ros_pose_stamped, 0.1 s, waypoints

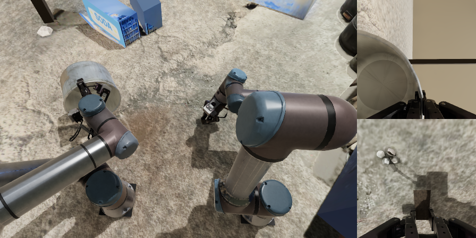R 401 -83 43, -17 36 -92, -95 -32 5, 27. L 400 464 305, 83 55 -2, 2 1 100, 4. Camera -154 32 944, 52 2 -85, 5 -100 1
right_pose: {position: {x: 0.4013, y: -0.0826, z: 0.0435}, orientation: {x: -0.792, y: 0.576, z: 0.178, w: 0.095}}
right_gripper: {position: 0.0266}
left_pose: {position: {x: 0.4002, y: 0.4644, z: 0.3053}, orientation: {x: 0.338, y: 0.628, z: 0.617, w: 0.331}}
left_gripper: {position: 0.0045}

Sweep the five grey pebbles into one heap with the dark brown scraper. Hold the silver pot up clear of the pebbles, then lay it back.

right_pose: {position: {x: 0.3613, y: -0.0845, z: 0.0399}, orientation: {x: -0.796, y: 0.602, z: 0.042, w: 0.038}}
right_gripper: {position: 0.0004}
left_pose: {position: {x: 0.3999, y: 0.4650, z: 0.3047}, orientation: {x: 0.342, y: 0.627, z: 0.616, w: 0.333}}
left_gripper: {position: 0.0003}
